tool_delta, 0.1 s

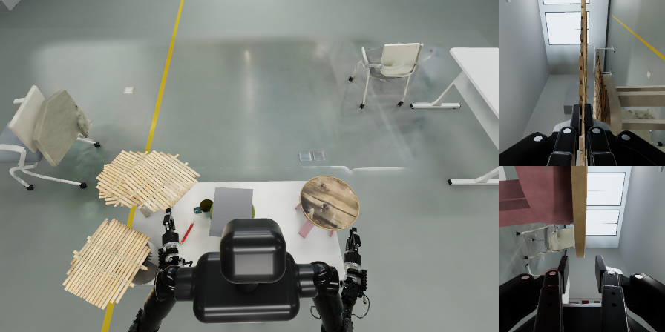R 524 1181 357, 23 0 97, 0 -100 0, 31. L -370 1131 435, -21 -3 98, -2 100 3, 7. Camera 1431, 1 85 52, 100 -2 0

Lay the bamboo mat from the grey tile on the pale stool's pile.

R500500500500500500501 L473499524500490500493
